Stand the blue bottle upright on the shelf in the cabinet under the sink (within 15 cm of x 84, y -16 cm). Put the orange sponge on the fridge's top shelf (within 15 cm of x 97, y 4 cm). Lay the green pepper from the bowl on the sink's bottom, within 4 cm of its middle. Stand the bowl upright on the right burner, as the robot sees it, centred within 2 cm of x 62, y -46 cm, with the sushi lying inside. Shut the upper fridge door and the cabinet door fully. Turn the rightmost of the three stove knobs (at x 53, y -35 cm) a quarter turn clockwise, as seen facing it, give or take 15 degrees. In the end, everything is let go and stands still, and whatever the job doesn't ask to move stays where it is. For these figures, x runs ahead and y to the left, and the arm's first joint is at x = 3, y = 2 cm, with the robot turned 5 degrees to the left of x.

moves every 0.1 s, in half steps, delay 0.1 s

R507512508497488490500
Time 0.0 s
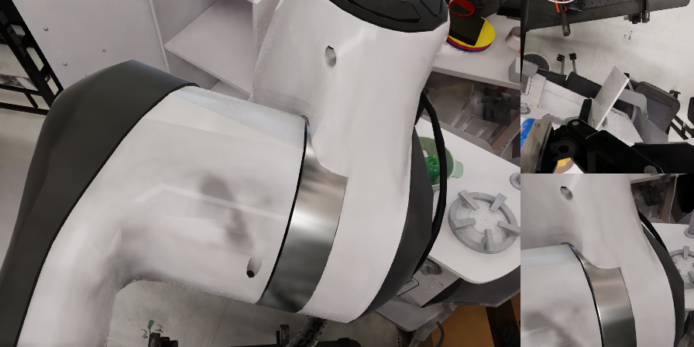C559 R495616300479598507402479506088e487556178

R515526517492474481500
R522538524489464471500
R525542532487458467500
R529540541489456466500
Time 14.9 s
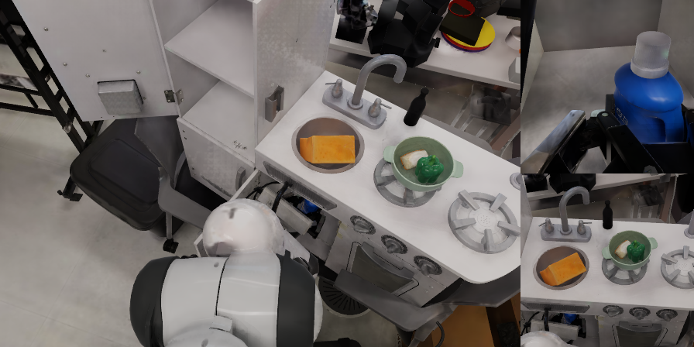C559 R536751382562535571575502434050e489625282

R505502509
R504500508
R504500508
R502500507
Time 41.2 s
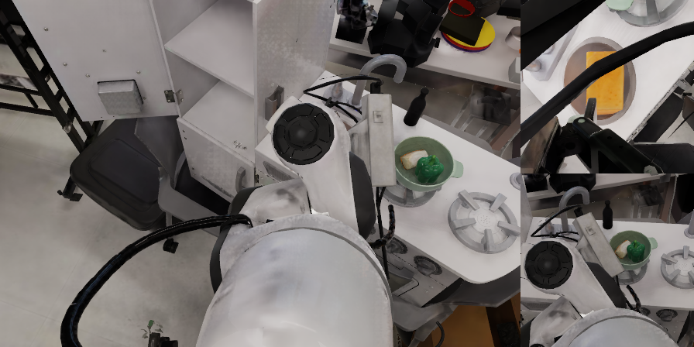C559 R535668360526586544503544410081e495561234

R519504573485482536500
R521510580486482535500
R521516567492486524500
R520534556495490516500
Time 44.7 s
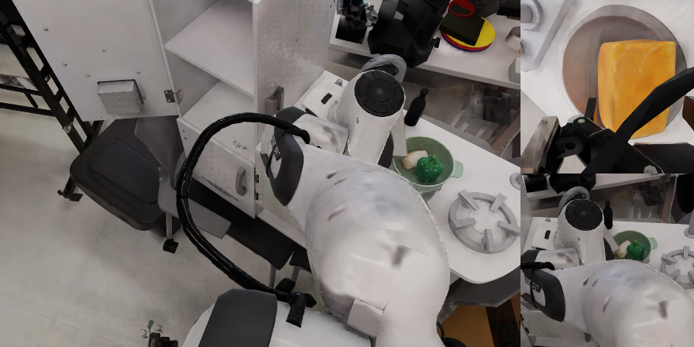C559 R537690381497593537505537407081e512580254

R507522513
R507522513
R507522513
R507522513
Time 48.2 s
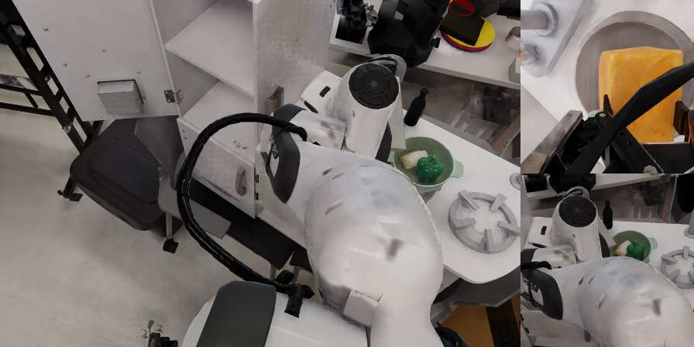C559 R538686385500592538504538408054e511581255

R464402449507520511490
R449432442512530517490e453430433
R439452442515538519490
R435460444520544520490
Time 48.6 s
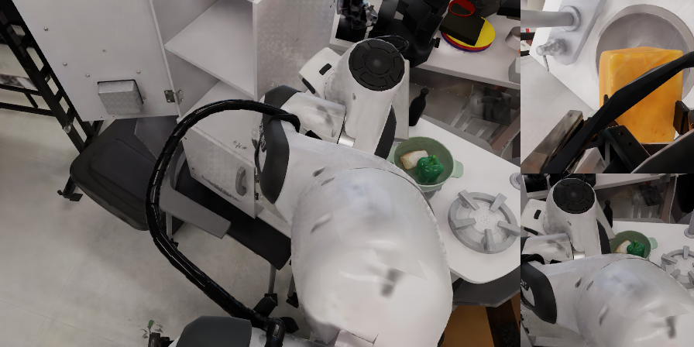C559 R534671383500590543493543410054e508573248

R437462444522546520490
R439462442522548520490
R443460440522548520490
R445458440522548520490
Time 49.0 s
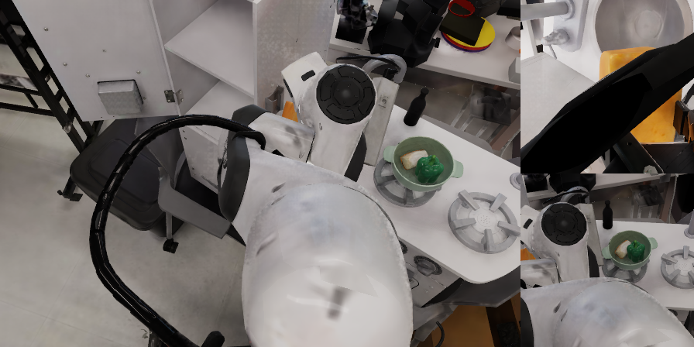C559 R524666379502585553469551420054e501567242

R447456441524548518490
R447456441524550518490
R446458443522550520490
R455464447519542518490
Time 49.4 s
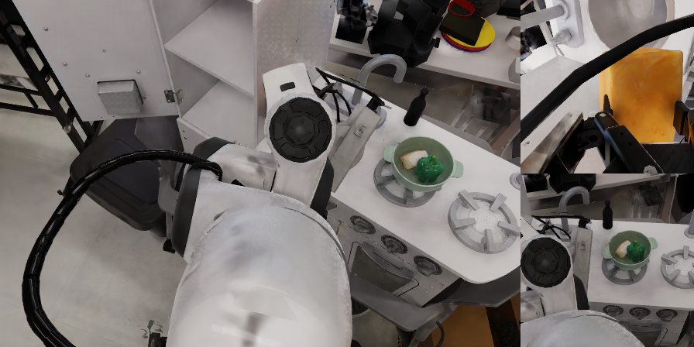C559 R516661375508578562446555436053e493562237

R460468454518534516490
R472476458513528513490
R477480464511524511490
R482484471510518510490
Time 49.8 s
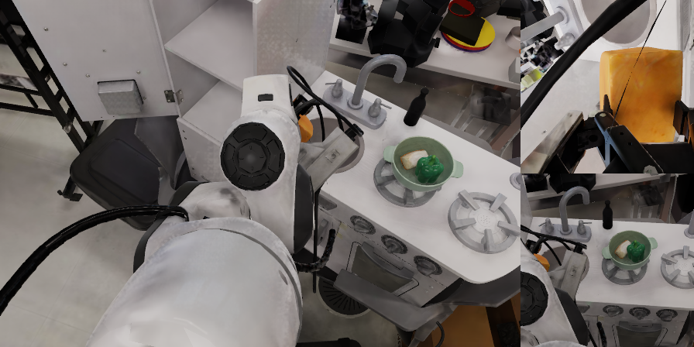C559 R509657370514574566433556452053e484559232

R480488474510518510490
R478484476510518510490
R474484475513524510490
R473482479513522510490
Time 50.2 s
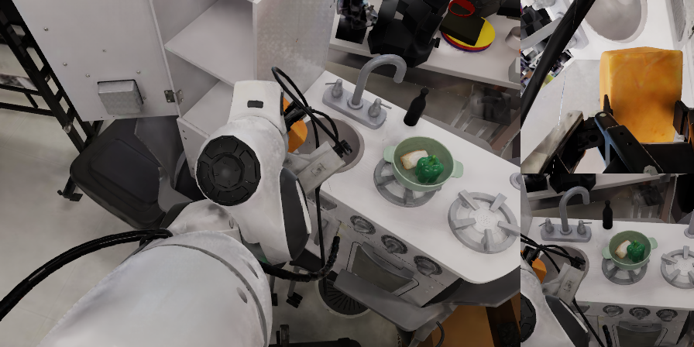C559 R506654367518571568426555462053e477558229

R466478479517528511490
R463474476521536512490
R457468477525542514490
R454466477527544514490
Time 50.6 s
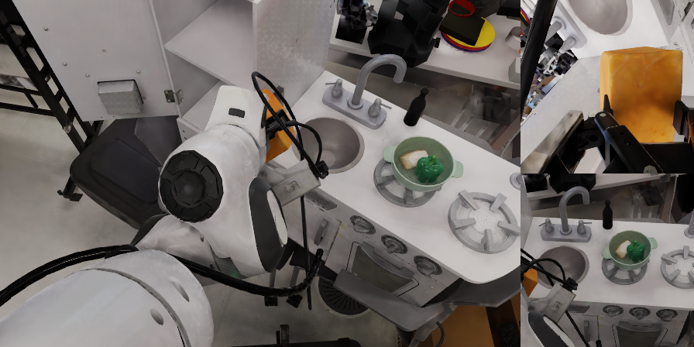C559 R499651364521568570417550477053e466559225

R457462484530544513490
R460462489531544512490
R462466496534542511490
R462468503536540513490
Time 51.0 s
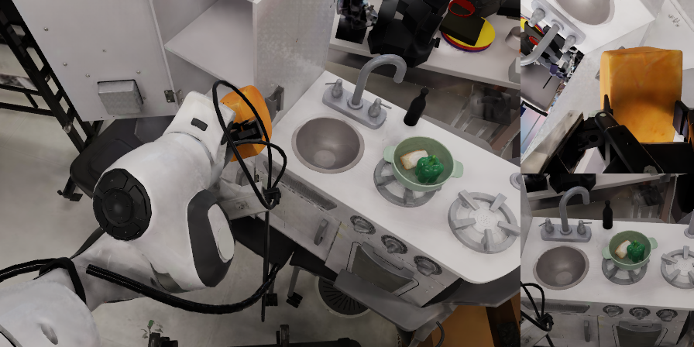C559 R489647363528561574409542500053e448563220

R461474515540534514490
R455480526543530513490
R450486545545524514490
R446490559547520514490
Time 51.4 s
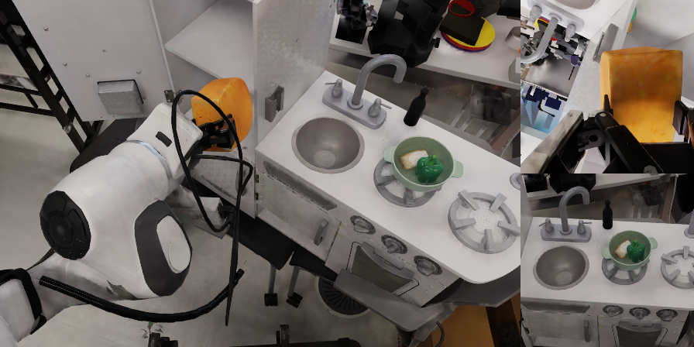C559 R479642364534550579407530521053e432573217

R467494553535514507490
R472498559535514507490
R470498565538514509490
R477498558532510507490
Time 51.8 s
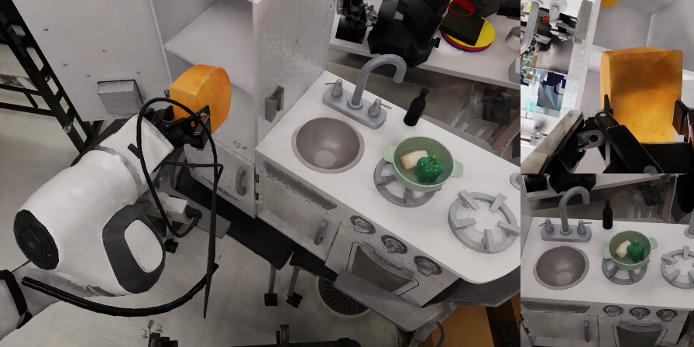C559 R470641370536537585407517532053e420586219

R471500566534510509490
R468502574540510511490
R479502562532508507490
R489506575529508505490
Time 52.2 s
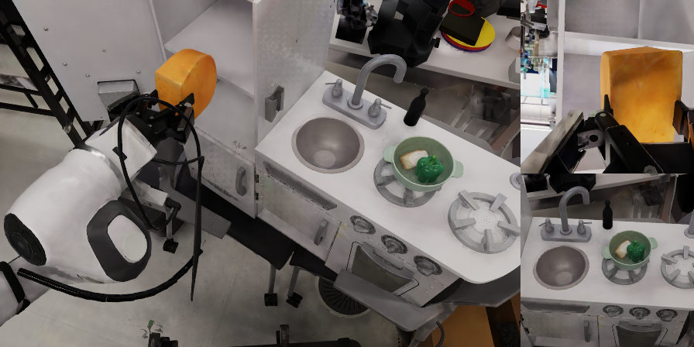C559 R463639377538525589408504538053e412600223

R502510588528508504490
R527510602522508504490
R545516611513506503490
R561522613506506502490
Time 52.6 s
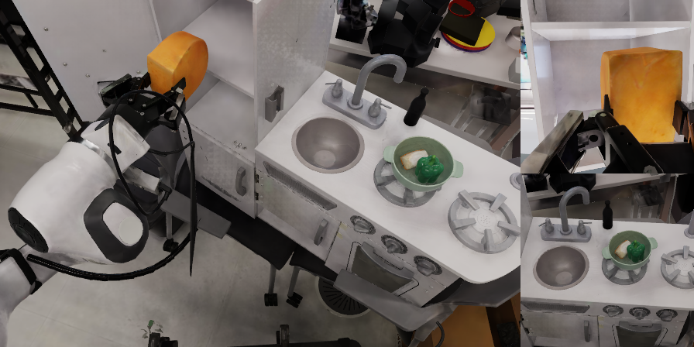C559 R460638387539514591408496540053e409614230

R571520611
R571516608
R566516604
R550518582
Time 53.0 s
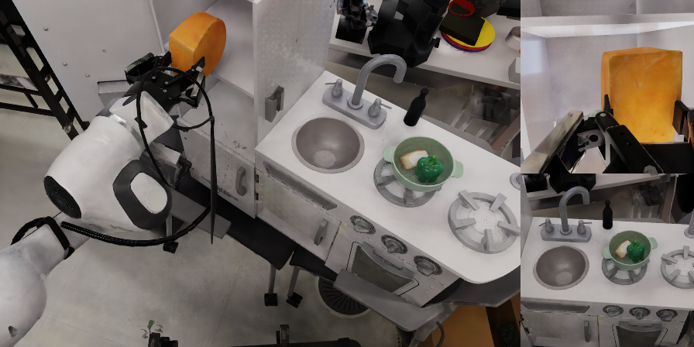C559 R468639401540511591409495541053e414620243

R547520577
R542524570
R541524568
R541524562
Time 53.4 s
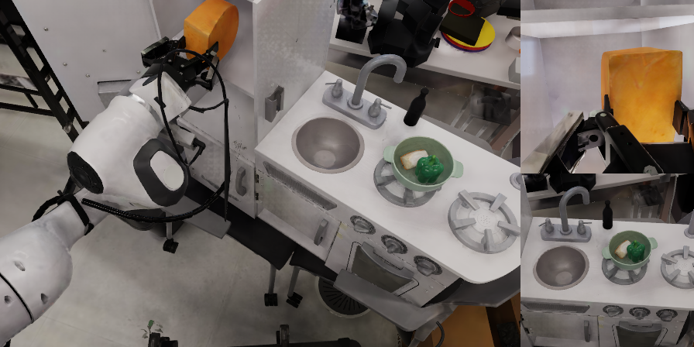C559 R473640410540511591409493541053e420623252

R540522556
R534520544
R529526535
R525532527
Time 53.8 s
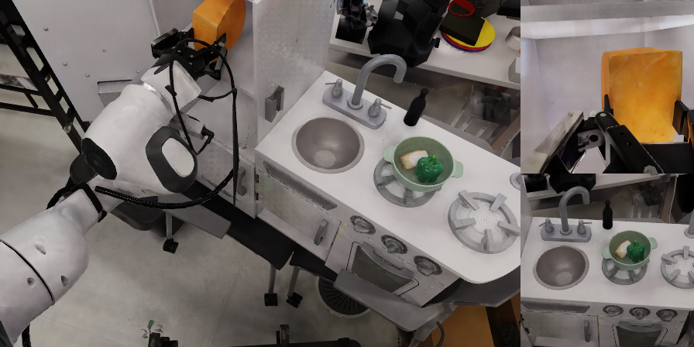C559 R476640416540511591409494541053e424625257

R521536522
R524538518
R525538517
R528536516
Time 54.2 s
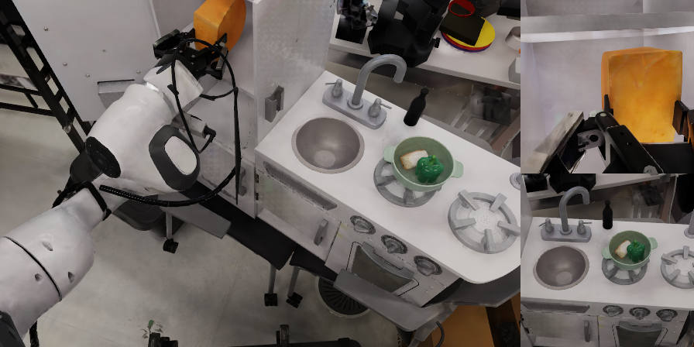C559 R476643418540511591409495541053e425627259

R526530515
R526524512
R524518511
R524516511
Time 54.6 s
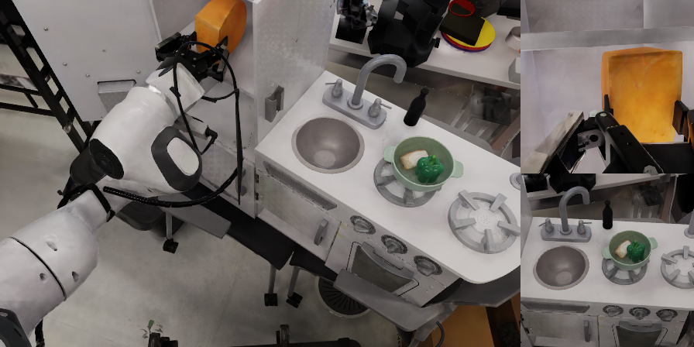C559 R477645419540511591409495540053e425628259

R525516510
R525516510
R524514508
R515510507
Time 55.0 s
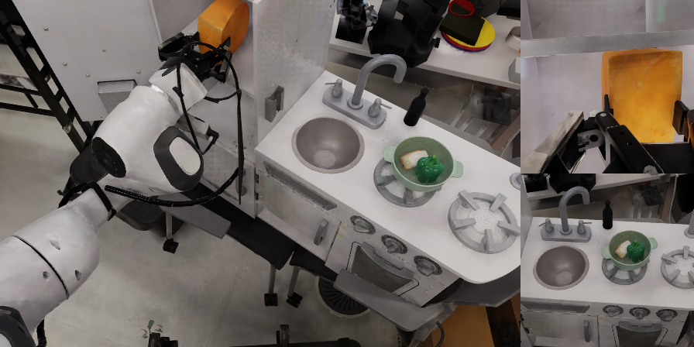C559 R478646419541512591409494541053e426629260

R506506505
R499504502
R496504499
R497502498
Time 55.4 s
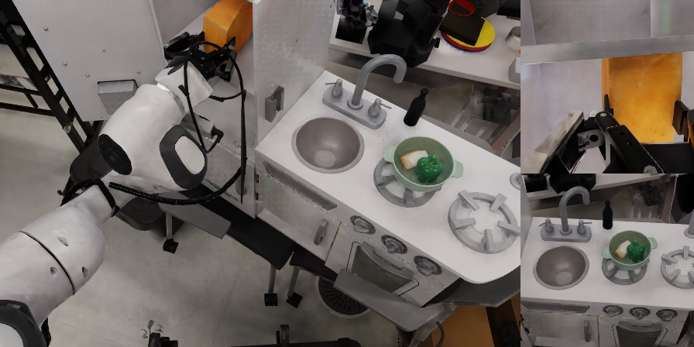C559 R480647420541512590409494542053e428629261

R497502498
R498500496
hold
hold
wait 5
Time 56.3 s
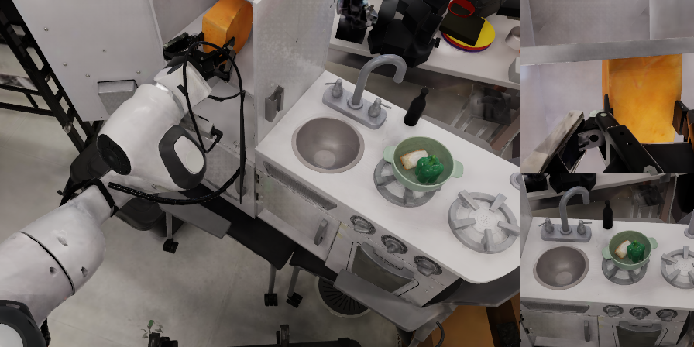C559 R480647420541513590409495542052e428629261

hold
R502500497
R502500497
R502500497
R502500497500500500536
R502500497500500500536
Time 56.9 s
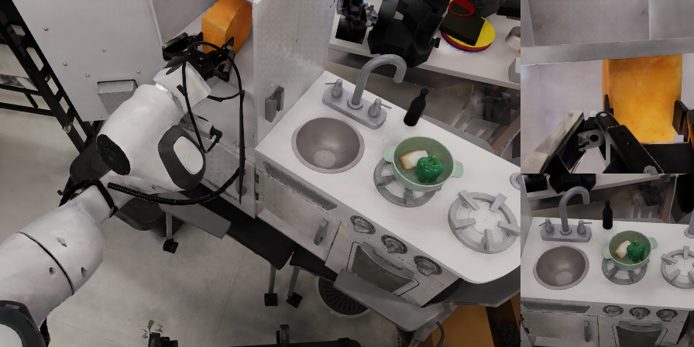C559 R479647420541513590409495542052e427629261

R502500497500500500536
R501498498500500500528
R500496500501500498519
R499494502501500498510
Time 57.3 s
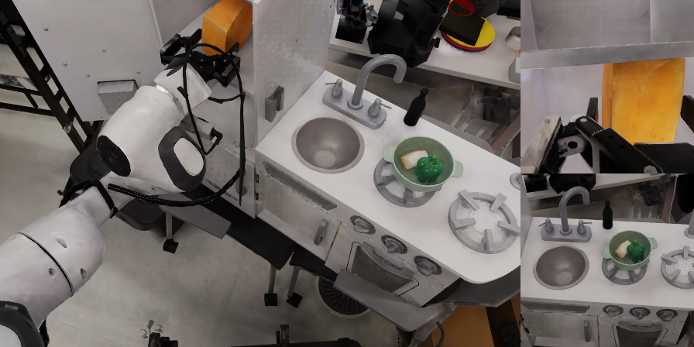C559 R480647420541513590409495542083e427629261

R499494502
R502494501
R502494501
R502496501
R502496501
R502496501
hold
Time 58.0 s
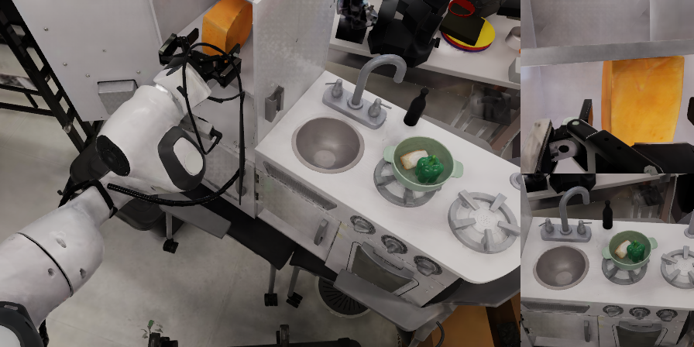C559 R480647420541513590409495542088e427629261

R488496473
R475494448
R463492423
R457490406
